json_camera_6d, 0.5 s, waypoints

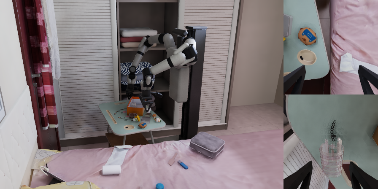R -113 21 2291, -13 89 43, -4 43 -90, 55. L 27 91 1699, -1 94 34, 21 33 -92, 79. Camera 851, 0 -94 -34
{"right": {"position": [-0.113, 0.021, 2.291], "rotation": [0.991, 0.133, 0.025, -0.035, 0.431, -0.902], "gripper": 0.055}, "left": {"position": [0.027, 0.091, 1.699], "rotation": [0.978, -0.065, 0.199, 0.209, 0.334, -0.919], "gripper": 0.079}}

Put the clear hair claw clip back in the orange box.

{"right": {"position": [-0.109, 0.037, 2.297], "rotation": [0.992, 0.127, 0.025, -0.032, 0.428, -0.903], "gripper": 0.015}, "left": {"position": [0.027, 0.091, 1.699], "rotation": [0.976, -0.067, 0.206, 0.216, 0.332, -0.918], "gripper": 0.080}}
